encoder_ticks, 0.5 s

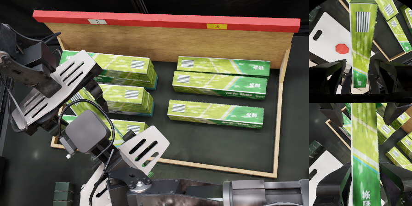R joints 4 1 6 -33 60 58, 80 -16 259, 45 44 -78, 70 -71 1, 34. L joints 21 17 -32 -11 99 -116, 123 26 299, -17 -17 -97, 71 -71 0, 52. Camera -17 -214 850, 29 22 -93, 6 -98 -21
2091,2056,2117,1669,2729,2713,34,2282,2244,1687,1925,3180,728,52

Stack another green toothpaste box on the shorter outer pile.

2091,2056,2117,1669,2729,2712,22,2246,2270,1711,2061,3195,735,53
